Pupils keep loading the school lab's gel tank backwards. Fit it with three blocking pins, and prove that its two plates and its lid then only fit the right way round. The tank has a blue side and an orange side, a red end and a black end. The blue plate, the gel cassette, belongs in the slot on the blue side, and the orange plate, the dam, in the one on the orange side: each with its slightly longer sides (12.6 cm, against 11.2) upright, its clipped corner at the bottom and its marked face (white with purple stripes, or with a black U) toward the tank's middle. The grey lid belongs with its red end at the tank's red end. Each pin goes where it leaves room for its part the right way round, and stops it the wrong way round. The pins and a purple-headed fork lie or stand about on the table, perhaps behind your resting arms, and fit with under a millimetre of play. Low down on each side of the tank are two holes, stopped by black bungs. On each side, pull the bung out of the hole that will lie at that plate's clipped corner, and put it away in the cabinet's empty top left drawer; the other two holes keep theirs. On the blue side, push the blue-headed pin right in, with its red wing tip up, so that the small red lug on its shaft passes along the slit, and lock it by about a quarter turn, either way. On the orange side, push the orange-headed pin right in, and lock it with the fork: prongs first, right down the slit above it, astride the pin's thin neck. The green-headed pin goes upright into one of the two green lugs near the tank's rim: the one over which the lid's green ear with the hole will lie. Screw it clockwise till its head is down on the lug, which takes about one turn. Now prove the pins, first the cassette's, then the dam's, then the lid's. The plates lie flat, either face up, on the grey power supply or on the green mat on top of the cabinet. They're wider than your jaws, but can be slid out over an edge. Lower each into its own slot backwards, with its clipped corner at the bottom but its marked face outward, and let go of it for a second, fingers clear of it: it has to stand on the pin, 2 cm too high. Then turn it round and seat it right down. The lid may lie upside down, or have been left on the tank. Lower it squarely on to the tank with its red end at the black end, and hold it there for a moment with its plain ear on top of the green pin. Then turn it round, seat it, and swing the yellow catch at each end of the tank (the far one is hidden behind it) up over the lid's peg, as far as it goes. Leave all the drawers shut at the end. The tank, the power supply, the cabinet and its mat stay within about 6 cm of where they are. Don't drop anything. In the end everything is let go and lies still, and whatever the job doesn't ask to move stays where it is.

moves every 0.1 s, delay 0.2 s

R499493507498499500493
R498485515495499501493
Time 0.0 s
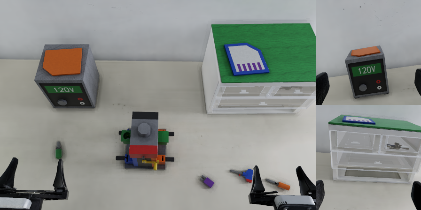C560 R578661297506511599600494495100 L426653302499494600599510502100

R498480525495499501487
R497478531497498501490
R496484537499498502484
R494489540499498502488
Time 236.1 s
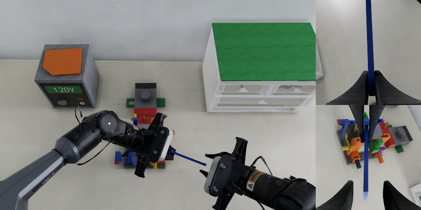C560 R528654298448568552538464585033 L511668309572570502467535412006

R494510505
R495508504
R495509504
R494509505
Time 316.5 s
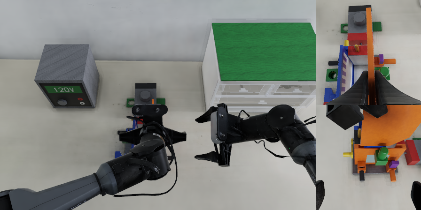C560 R526663318428568513510492599099 L496666325497576565600502503006

L500506501
L500504501
L500502500
hold
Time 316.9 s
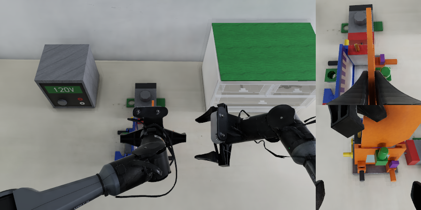C560 R526663318428568513510492599099 L496668326496576565600502504006

hold
L499503500
L499504500
L500505500
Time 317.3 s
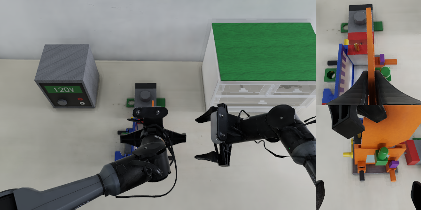C560 R526663318428568513510492599099 L496669326496576565600501504006

L500506500
L500507499
L500507497500501500496
L500506497
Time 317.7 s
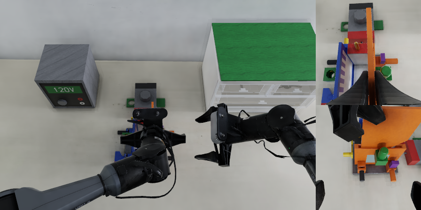C560 R526663318428568513510492599099 L496670326496576565600501504006

L500506497
L499506496500501500496
L499505496
L499506498
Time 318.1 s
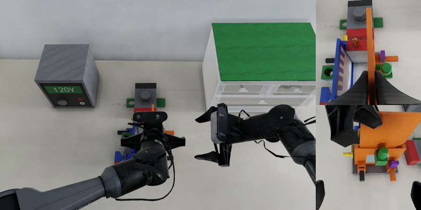C560 R526663318428568513510492599099 L496673324497576565600502503006

L499506499
L499505499
L498507499
L498508500
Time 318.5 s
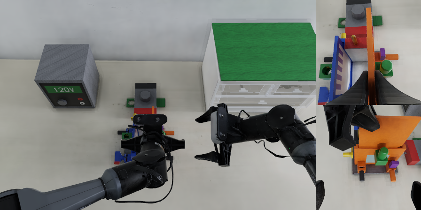C560 R526663318428568513510492599099 L496675324497575566600501502006

L498508500
L498509500
L498510500
L498509500
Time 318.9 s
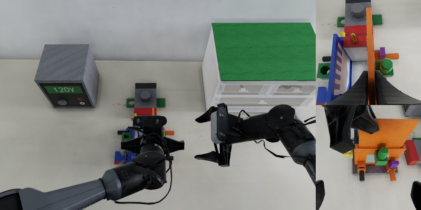C560 R526663318428568513510492599099 L496677324498575566600501502006

L498509500499500501496
L497510501
L497509501
L497510501
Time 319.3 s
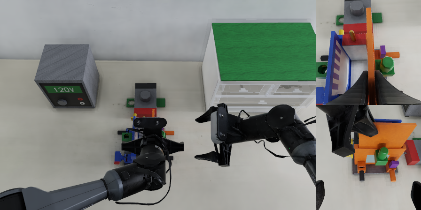C560 R526663318428568513510492599099 L496679324498575566600501501006

L497510502
L497509502
L497509502
L498510503
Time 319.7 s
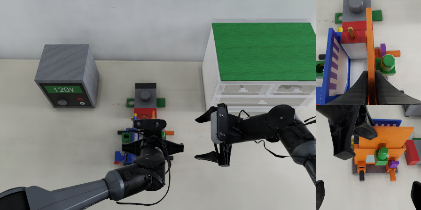C560 R526663318428568513510492599099 L496682324498575566600501502006

L498509503
L498509502
L498509502
L498509501
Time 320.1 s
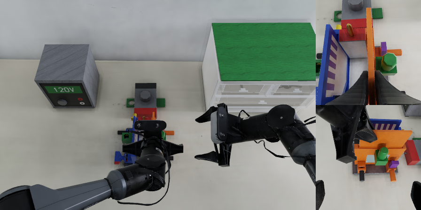C560 R526663318428568513510492599099 L496684325498576565600501502006

L498509501
L497510502
L497509502
L498509501
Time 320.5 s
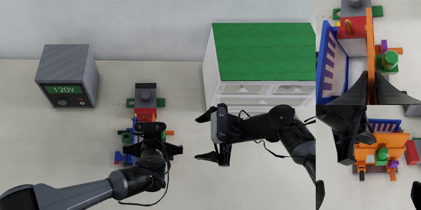C560 R526663318428568513510492599099 L496687325498576565600501502006

L498509502
L497508502
L497509502
L497509502
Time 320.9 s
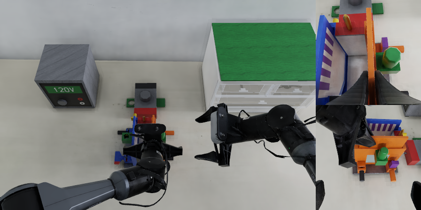C560 R526663318428568513510492599099 L496689325498576565600501502006

L497509502
L497509502
L500500500500500500496
hold
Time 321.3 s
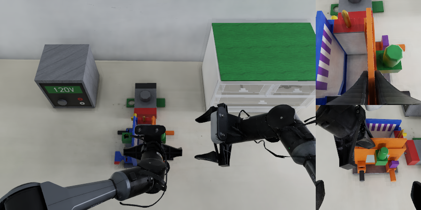C560 R526663318428568513510492599099 L496691325498576565600501502006

hold
hold
L499500500499499500496
L499498500498498500496
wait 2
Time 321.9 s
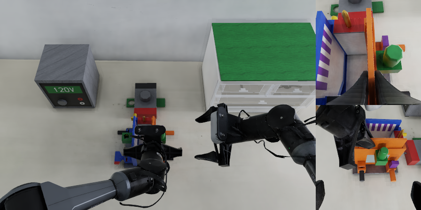C560 R526663318428568513510492599099 L496691325498576565600501502006

hold
hold
L500502500
L500505500
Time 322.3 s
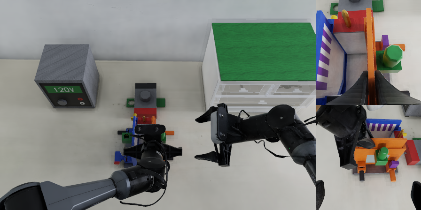C560 R526663318428568513510492599099 L496691325498576564600500502006

L500507500
L500509500
L500512500
L500513500
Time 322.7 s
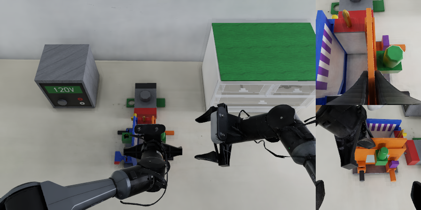C560 R526663318428568513510492599099 L496691325498576564600500503006

L499513499
L500512499
L500512499
L500512499
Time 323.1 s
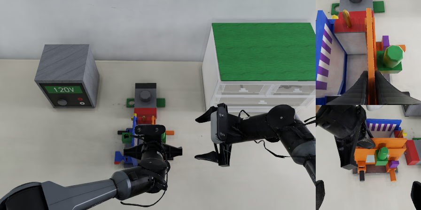C560 R526663318428568513510492599099 L496691325498576565600500503006

L500512499
L500512499
L500512499
L500512499
L499507500
L499501501500500500496
L499502501500500501517
L499502501500500501517
L500502501500500500512
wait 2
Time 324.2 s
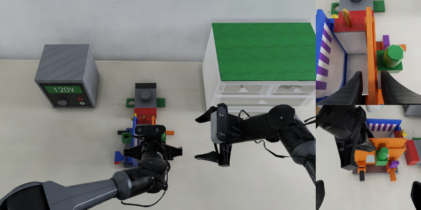C560 R526663318427568513510492599099 L496691325497576565600501503022

hold
L500489501
L500477500
L499468506500500500507
L496463511499499500507
L492475523499499501517
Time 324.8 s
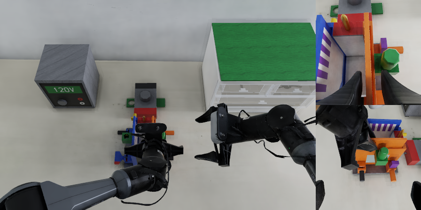C560 R526663318427568513510492599099 L497687326499576565600500502025

L490487533498499502515
L489496539498499502507
L493501526
L494506526498501501512
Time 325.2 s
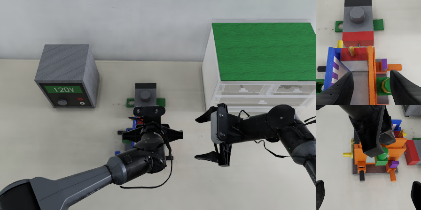C560 R526663318427568513510492599099 L495680336497576565600501504042

L496508530498501500512
L497509538499502499506
L497506528
L498509527499501499507
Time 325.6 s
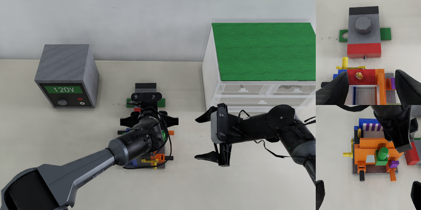C560 R526663318427568513510492599099 L492682347495578563600502505054

L498512530498501499507
L498516536
L497512526
L497514524
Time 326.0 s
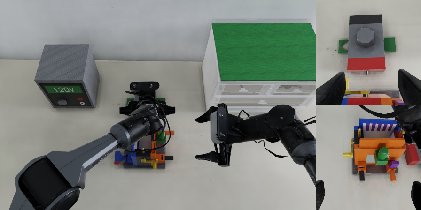C560 R526663318427568513510492599099 L491687357495579562600502504061

L498515524499501498500
L500516525
L499515522
L499510515
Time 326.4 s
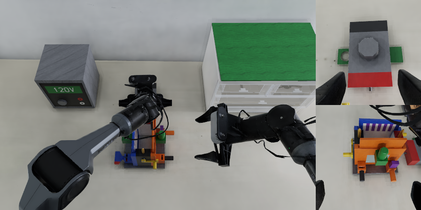C560 R526663318427568513510492599099 L489693365496580560600502504061

L501508511499501499500
L502507509
L502507508
L502506507
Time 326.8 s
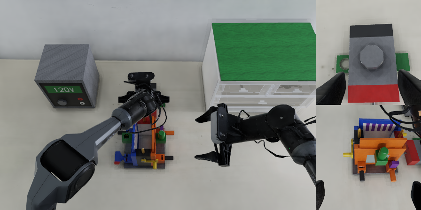C560 R526663318427568513510492599099 L488697370496580559600502504061

L502505506
L502505506
L502505506
L502504505500501498500
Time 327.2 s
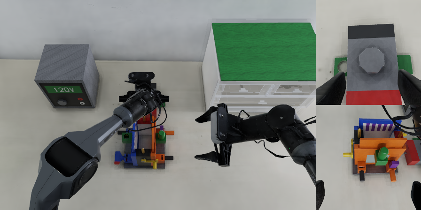C560 R526663318427568513510492599099 L488700372496581559600502504061

L502501504
L503498502
L503497501
L503498501
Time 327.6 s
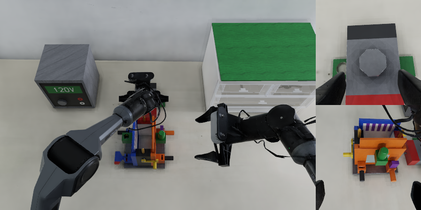C560 R526663318427568513510492599099 L487701373496581558600502504061

L503498501
L502498500
L501498500
hold
